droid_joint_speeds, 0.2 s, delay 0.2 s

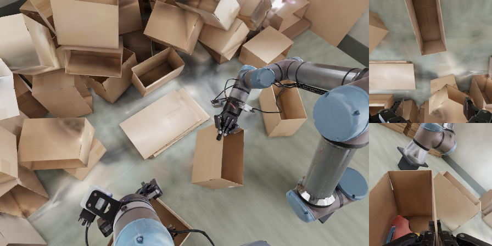R joints 74 -69 109 -76 -47 -11, 432 -78 220, -37 82 -44, 59 57 56, 3. L joints 71 -127 112 -104 -81 -15, 376 334 526, 50 -1 -86, 2 100 0, 88. Camera 207 290 1127, 36 -29 -89, -62 -78 0

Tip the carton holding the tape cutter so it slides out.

[0.10, 0.44, -0.51, 0.49, -0.31, -0.94, 1.00, 0.00, 0.00, 0.00, 0.00, 0.00, 0.00, 0.00]
